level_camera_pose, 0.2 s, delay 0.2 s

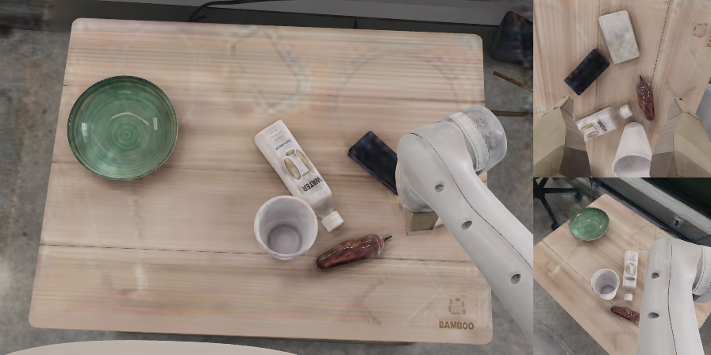R 227 1147 311, -2 100 8, 7 8 -99, 129. Camera 1339, 0 96 28, 100 0 0
R557787328498600508507508401129

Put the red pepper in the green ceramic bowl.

R543806315492600502519503402082
